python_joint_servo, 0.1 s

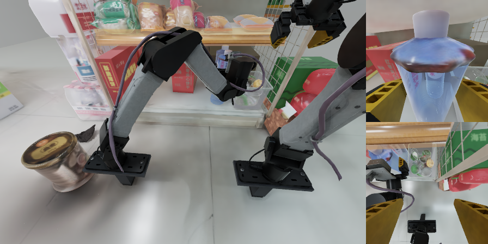R joints -14 76 98 -84 -5 -11, 268 -299 319, 47 -1 -88, -2 -100 1, 94. L joints -58 132 84 43 -67 -2, 417 -133 175, 99 15 -2, 15 -99 -5, 76. Camera -233 -7 422, 74 9 -66, 10 -100 -2
right.servo_j([-0.239, 1.323, 1.708, -1.474, -0.092, -0.196])
right.gripper.move(0.094)
left.servo_j([-1.019, 2.301, 1.472, 0.752, -1.162, -0.029])
left.gripper.move(0.076)

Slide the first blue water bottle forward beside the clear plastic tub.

left.servo_j([-1.036, 2.382, 1.652, 0.691, -1.295, -0.051])
left.gripper.move(0.064)
